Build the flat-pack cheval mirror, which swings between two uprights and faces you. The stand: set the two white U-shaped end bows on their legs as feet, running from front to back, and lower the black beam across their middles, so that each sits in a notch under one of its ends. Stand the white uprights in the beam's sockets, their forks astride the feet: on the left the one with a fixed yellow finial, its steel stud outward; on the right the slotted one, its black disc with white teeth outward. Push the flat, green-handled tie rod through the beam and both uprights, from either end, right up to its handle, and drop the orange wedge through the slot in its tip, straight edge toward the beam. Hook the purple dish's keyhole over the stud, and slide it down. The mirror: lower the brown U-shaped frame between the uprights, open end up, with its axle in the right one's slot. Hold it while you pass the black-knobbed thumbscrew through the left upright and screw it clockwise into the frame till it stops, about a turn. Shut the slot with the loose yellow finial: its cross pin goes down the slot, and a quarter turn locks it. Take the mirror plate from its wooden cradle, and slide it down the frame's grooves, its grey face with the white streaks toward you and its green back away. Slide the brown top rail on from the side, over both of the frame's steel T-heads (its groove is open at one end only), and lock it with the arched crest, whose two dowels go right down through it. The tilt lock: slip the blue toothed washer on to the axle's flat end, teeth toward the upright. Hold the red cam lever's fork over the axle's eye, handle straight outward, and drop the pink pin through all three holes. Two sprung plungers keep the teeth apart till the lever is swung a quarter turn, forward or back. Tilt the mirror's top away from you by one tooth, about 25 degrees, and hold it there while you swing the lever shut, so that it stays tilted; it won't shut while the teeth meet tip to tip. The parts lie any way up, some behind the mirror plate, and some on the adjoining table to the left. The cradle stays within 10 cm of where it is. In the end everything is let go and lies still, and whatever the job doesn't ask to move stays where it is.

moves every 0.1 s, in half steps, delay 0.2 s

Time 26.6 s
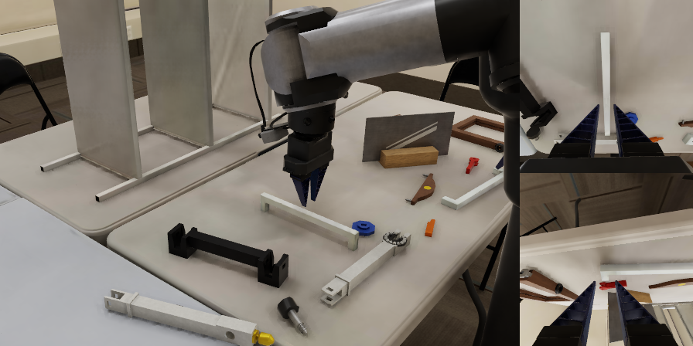C527 R649652563467587536426500433038e708561486 L527643501496600503565500576029e517551440

R496508504
R496508504
R498508504
R498508504
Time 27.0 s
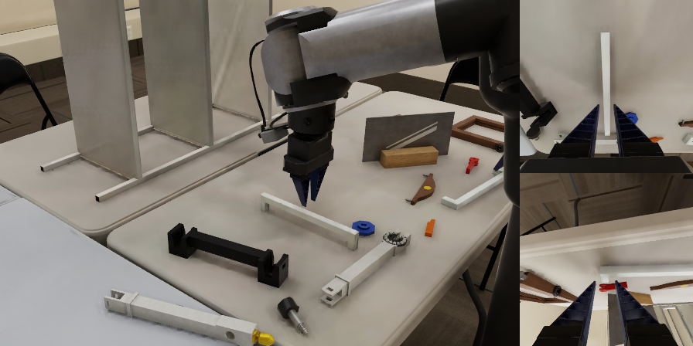C527 R648654563467587536426500433037e708563487 L527643501496600503565500576029e517551440

R500506502
R498504502
R498506504
R498508504
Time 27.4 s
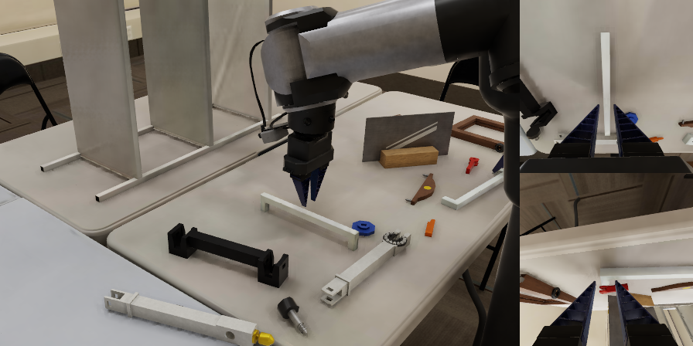C527 R648655564467587536426500433037e707563487 L527643501496600503565500576029e517551440

R498508502
R496506502
R496506504
R498508504
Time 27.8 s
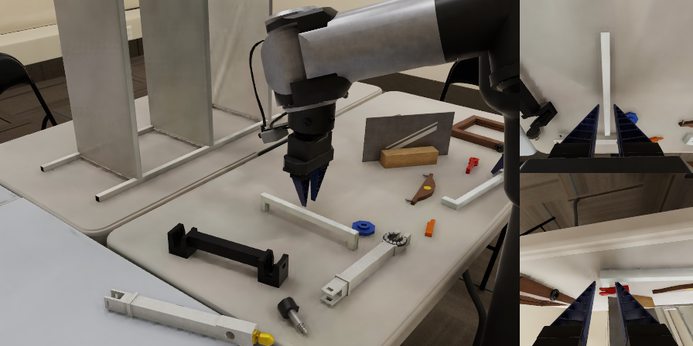C527 R648656565467587536426500433037e706565488 L527643501496600503565500576029e517551440

R498508502
R500506500500500500463
R502504498500500500463
R504502496498500500478
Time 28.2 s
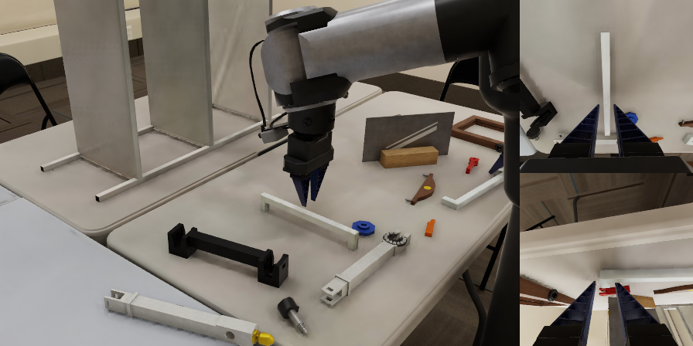C527 R647657566466587537426500432030e706566489 L527643501496600503565500576029e517551440

R504502496498500500487
R504504498500500500486
R502504498500500500486
R502502498
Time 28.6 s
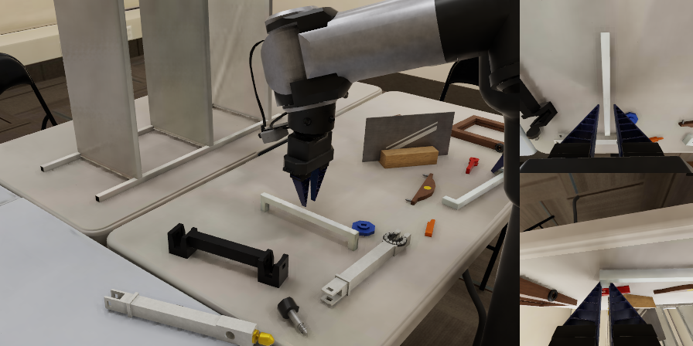C527 R647657566466587536426500432015e706565489 L527643501496600503565500576029e517551440

R504502498
R504504498
R502504498
R502504498
R504504498
R504504498
R504502498
R504470498
R504436498
R498416502
R498418502
